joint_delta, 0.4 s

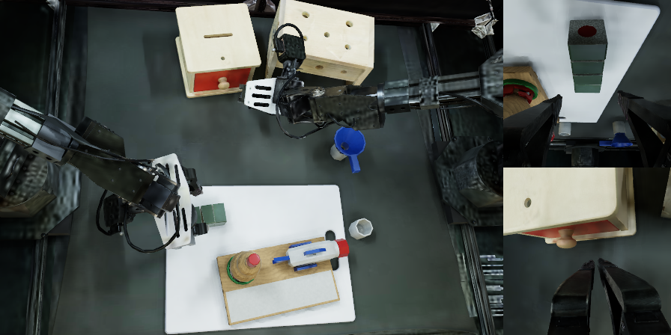R joints -10 25 9 -54 33 120, 179 47 65, 52 42 -75, 14 -90 -41, 3. L joints -19 -13 49 21 32 136, -67 147 83, 5 -41 -91, 99 15 -1, 56. Camera -252 200 863, 32 -18 -93, -6 -98 17

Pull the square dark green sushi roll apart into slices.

R500500500500500500499 L497511506502499495501
